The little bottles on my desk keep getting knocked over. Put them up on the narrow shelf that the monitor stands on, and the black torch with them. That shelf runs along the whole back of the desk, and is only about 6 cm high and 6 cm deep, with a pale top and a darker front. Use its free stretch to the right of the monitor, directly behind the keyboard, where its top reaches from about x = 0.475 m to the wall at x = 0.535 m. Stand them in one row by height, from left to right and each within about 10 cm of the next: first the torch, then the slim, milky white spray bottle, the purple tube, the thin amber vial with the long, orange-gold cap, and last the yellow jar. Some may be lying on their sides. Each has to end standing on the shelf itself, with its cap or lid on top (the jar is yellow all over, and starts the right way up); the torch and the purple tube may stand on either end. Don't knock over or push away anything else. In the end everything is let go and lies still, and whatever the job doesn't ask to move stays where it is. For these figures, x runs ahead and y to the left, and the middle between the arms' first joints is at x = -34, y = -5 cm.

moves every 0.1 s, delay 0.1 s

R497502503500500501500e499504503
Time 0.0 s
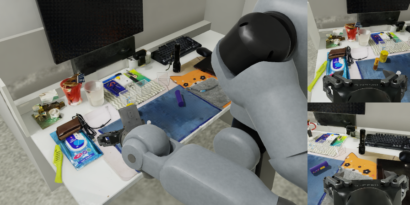C540 R595642498431558543552498585102e690604388 L473643385464558573589496546102e572595275

R488506512501501504500e495514511
R475512524501502507500e490526523
R461519533501502509500e484536535
R448522539502501510500e478542546
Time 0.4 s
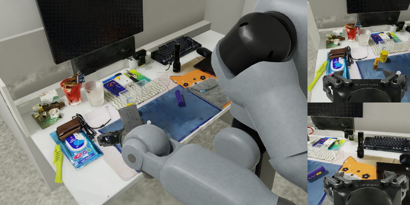C540 R587646507428551546554501584102e686611396 L473643385464558573589496546102e572595275

R438523541502500509500e473542553
R432522541502499508500e470538558
R431519538503498506500e469531559
R435516534504498504500e469524556
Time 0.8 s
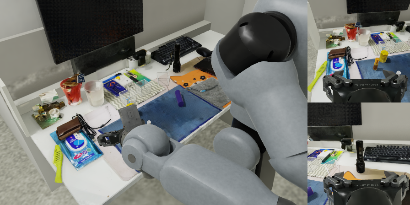C540 R562654524422541548554504584102e676625415 L473643385464558573589496546102e572595275

R444512529504498502500e472516549
R457509523503498500500e478510539
R474505514e487505525
R489502506e495502510
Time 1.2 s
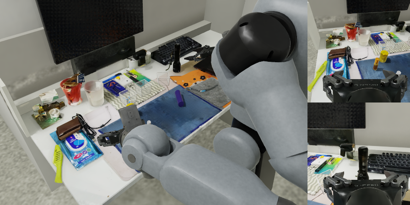C540 R545658533421538548552501585102e668631430 L473643385464558573589496546102e572595275

R497501501
hold
hold
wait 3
R494503505501500500460
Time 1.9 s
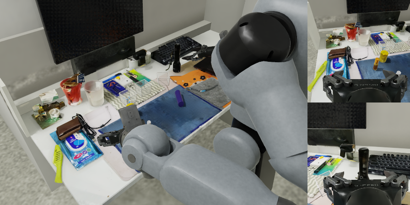C540 R544658533421538548552501585102e666631433 L473643385464558573589496546102e572595275

R487506509501500500460
R482508511500500500467
R481509511500500500487
R484507510
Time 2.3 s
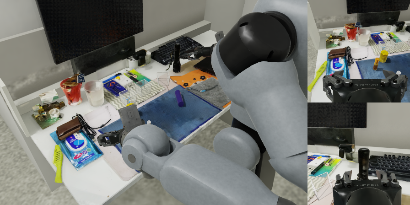C540 R537661538421538548552499585061e661633437 L473643385464558573589496546102e572595275

R488506508
R491504505
R493503504
R496502501499500501460
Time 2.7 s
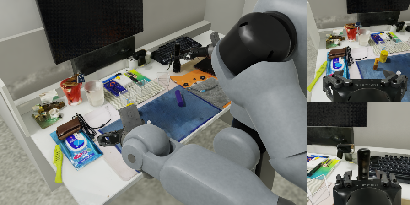C540 R534663540421538548552500585056e658634439 L473643385464558573589496546102e572595275

R499500501500500501460
R499500499500500501460
R500500500500501500468
R500501499500501500471
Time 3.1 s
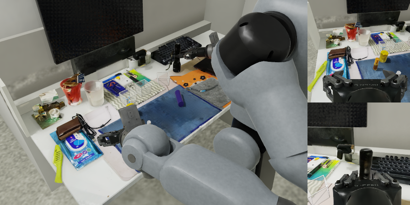C540 R534663540421537549552500585030e657634440 L473643385464558573589496546102e572595275

R500501499499500500471
R500501499499500500471e503498502
R500494500
R500487500
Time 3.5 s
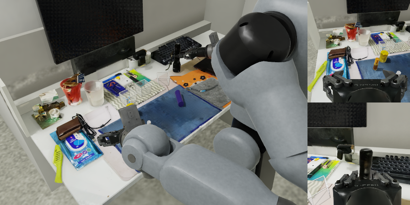C540 R534662540421538548552501585030e658634440 L473643385464558573589496546102e572595275

R499470501
R499454503
R497441506503500502490
R496437507503500502490
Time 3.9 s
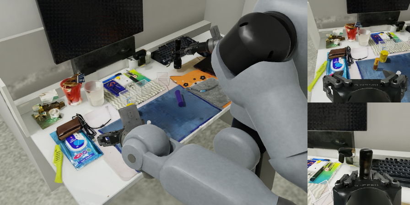C540 R534651539422540548552501585030e659633443 L473643385464558573589496546102e572595275

R495436507e502491525
R495435507e503489530
R495444505
R494452503
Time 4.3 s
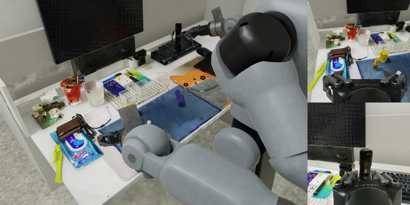C540 R533630542421538548553501585030e661629452 L473643385464558573589496546102e572595275

R497472502e519476531
R499487501e510487515
R499497499
R499496500
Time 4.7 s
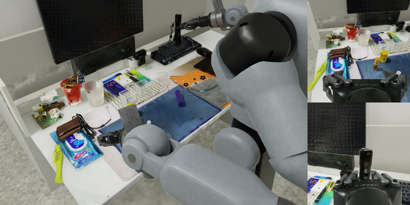C540 R532624542421538549553500585030e664624459 L473643385464558573589496546102e572595275

R499496500
R499496500
R499496500
R499497500
R499497500
hold
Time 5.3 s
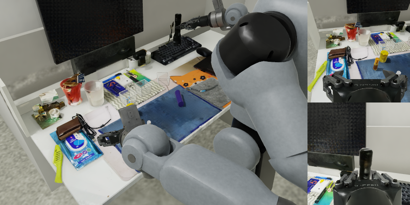C540 R532623542421537549552500585030e664623459 L473643385464558573589496546102e572595275

hold
hold
hold
R498503503e497500502
R490508512499501501490e490501508
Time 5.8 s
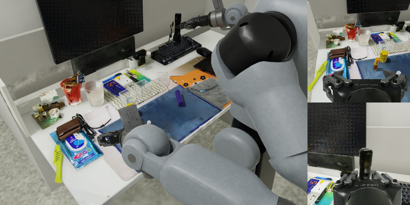C540 R532623542421537549552500585030e663624461 L473643385464558573589496546102e572595275

R481517524497503501490e480502515
R472525534496504501490e470502521
R464529540497504501490e463500525
R461530543498505501490e459496529
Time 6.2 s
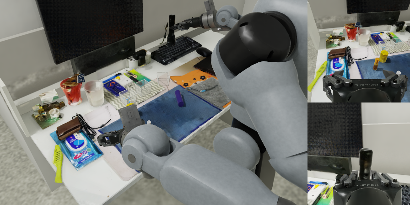C540 R521630555422537551556504583030e654623468 L473643385464558573589496546102e572595275

R460529544499506500490e458492530
R463526544501506498490e458488530
R468520542502505497490e460485528
R476514538502505497490e466485523
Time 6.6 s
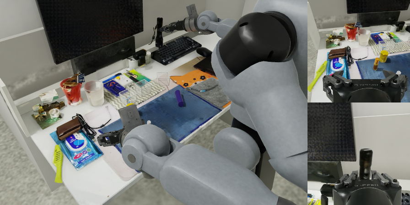C540 R507639572427537557562502578030e639620478 L473643385464558573589496546102e572595275

R483508531502504497490e473487518
R490505519502502498490e483491511
R496503509e493496504
R499503502
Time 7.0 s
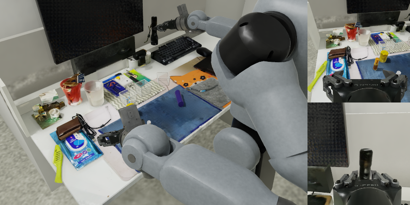C540 R503641581430537561565498576030e631616484 L473643385464558573589496546102e572595275

hold
hold
hold
hold
hold
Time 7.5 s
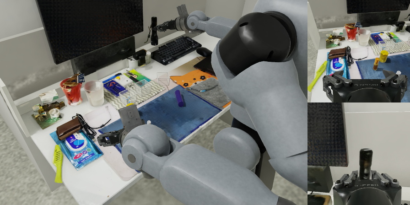C540 R502641580430537561565498576030e630615484 L473643385464558573589496546102e572595275

hold
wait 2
R493503508500500500504
R487505514
R489504511
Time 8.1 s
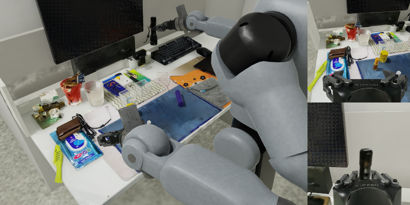C540 R499642583430537561565498576030e628615485 L473643385464558573589496546102e572595275

R492506509
R492507508
R492508507
R494506506
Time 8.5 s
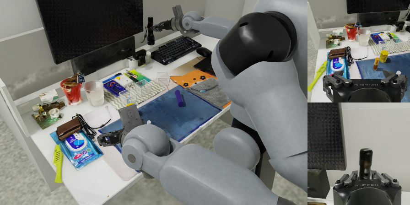C540 R496644587430537561565498576030e622613486 L473643385464558573589496546102e572595275

R496505505
R496505504
R496505503
R496505502
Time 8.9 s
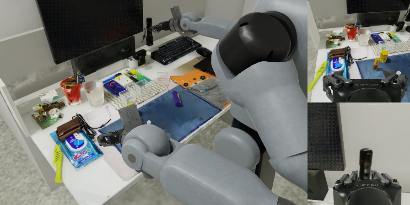C540 R495646588430537561565498576030e619612487 L473643385464558573589496546102e572595275

R497505503
R497504502
R499503501
hold
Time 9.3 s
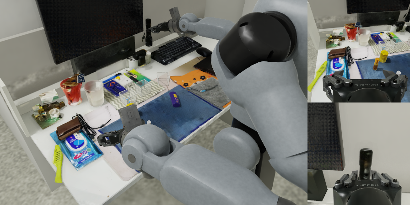C540 R494648589430537561565498576030e618612487 L473643385464558573589496546102e572595275

hold
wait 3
R500503500500500500490
R500506500
R500507500
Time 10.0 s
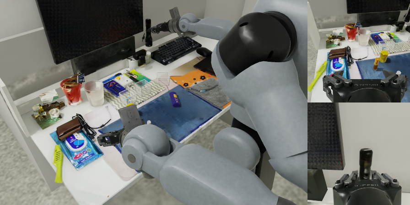C540 R494649589430537561565498576030e617612487 L473643385464558573589496546102e572595275

R500506499
R500504499499500500514
R500503499499500500513
R501503500499500499511
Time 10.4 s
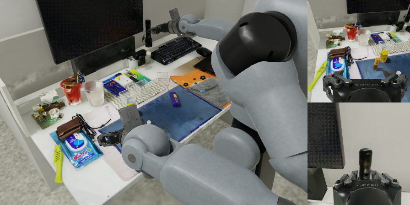C540 R493648589429537561565499576040e617612487 L473643385464558573589496546102e572595275

R502504500
R502505500
R502505499
R501504499
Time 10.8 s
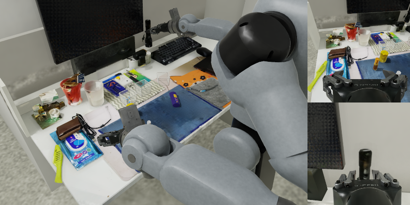C540 R494649589430537561565499576042e617612487 L473643385464558573589496546102e572595275

R504498496
R507491494
R513481490
R517474488
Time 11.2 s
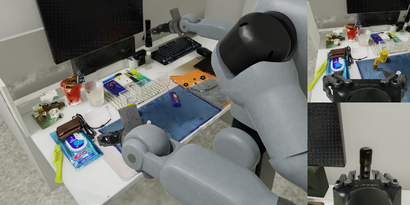C540 R496647586430539560565499576042e621613486 L473643385464558573589496546102e572595275

R516473487501500501518
R514475488501500501518
R508485493501500501514
R503492498
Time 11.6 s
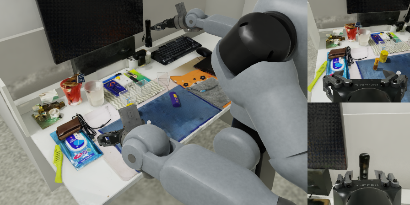C540 R501639582430538560565499576059e629614485 L473643385464558573589496546102e572595275

R501498500
R501498501
R501498502
R501499502
R501499501
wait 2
